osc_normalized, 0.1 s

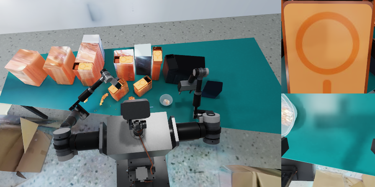R 391 -411 205, -1 1 -100, 1 -100 -1, 82. L 539 154 171, 16 -18 -97, -75 -67 0, 78. Camera -191 -9 1401, 46 -3 -89, -9 -100 -2

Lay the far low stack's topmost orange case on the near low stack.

[0.000, 0.000, 0.000, 0.000, 0.000, 0.000, -0.99, 0.000, 0.000, 0.000, 0.000, 0.000, 0.000, -0.77]
